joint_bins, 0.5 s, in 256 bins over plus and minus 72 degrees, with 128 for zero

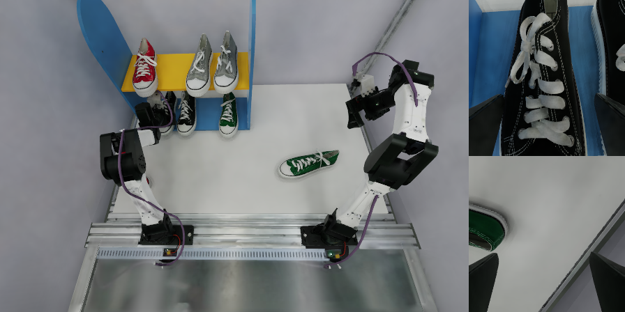R joints -23 113 115 -75 -22 -50, 398 -434 188, 39 23 -89, 50 -87 -1, 85. L joints 10 115 63 30 11 7, 534 378 71, 93 -2 -37, -3 -100 -2, 85. Camera -110 24 859, 47 3 -88, 0 -100 -3

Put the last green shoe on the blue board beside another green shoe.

128 128 128 128 128 128 255 136 88 88 120 135 131 255
